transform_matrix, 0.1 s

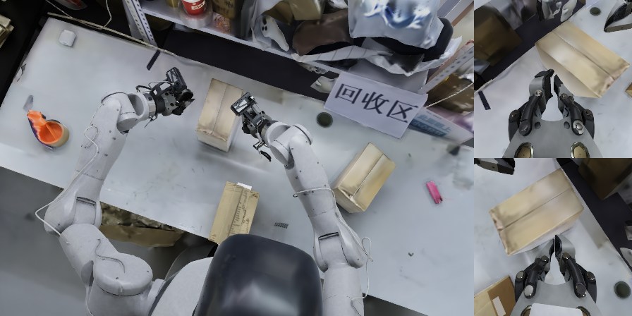R 551 141 152, 38 66 -64, 87 -49 0, 0. L 549 325 160, 59 -57 -57, -70 -72 0, 0. Camera 183 45 1206, 21 7 -98, 31 -95 0
right matrix: 0.319 0.869 0.378 0.551 0.560 -0.495 0.665 0.141 0.764 -0.001 -0.645 0.152; gripper: 0.000
left matrix: 0.409 -0.697 0.589 0.549 -0.398 -0.717 -0.573 0.325 0.821 0.000 -0.570 0.160; gripper: 0.000

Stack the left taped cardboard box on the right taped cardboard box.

right matrix: 0.308 0.878 0.367 0.552 0.564 -0.479 0.673 0.142 0.766 0.000 -0.643 0.142
left matrix: 0.410 -0.691 0.595 0.548 -0.394 -0.723 -0.568 0.321 0.822 -0.001 -0.569 0.150
